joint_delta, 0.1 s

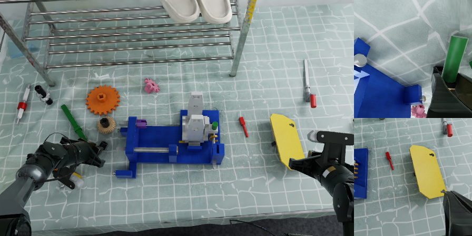R joints -7 42 -42 -1 55 1, 201 -333 210, 60 -13 -79, -18 -98 3, 0. L joints 4 85 -35 -50 26 -106, 305 236 41, 41 -29 -87, 56 83 -1, 21. Camera -8 -1 899, 43 -1 -90, -5 -100 -1

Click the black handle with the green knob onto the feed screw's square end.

L494511504474480516499
